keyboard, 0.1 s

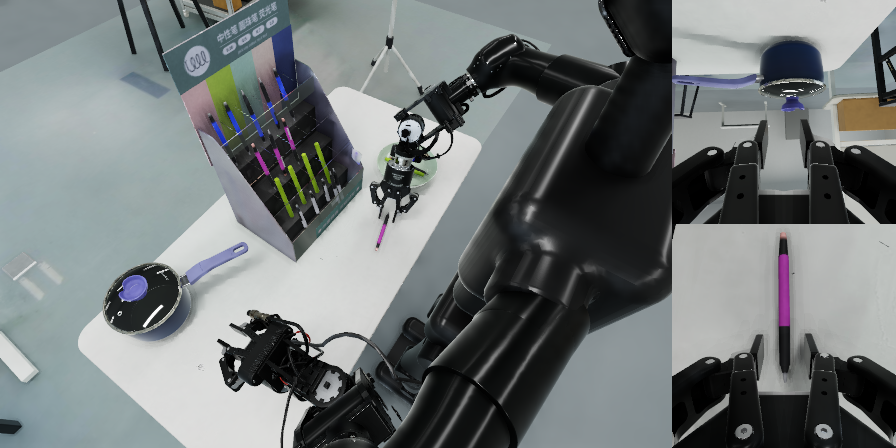R 151 836 578, -14 91 -38, -94 0 35, 38. L -192 651 182, -75 49 44, -52 -4 -85, 30. Camera 860, 0 84 55, 100 0 0

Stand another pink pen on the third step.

R> f1
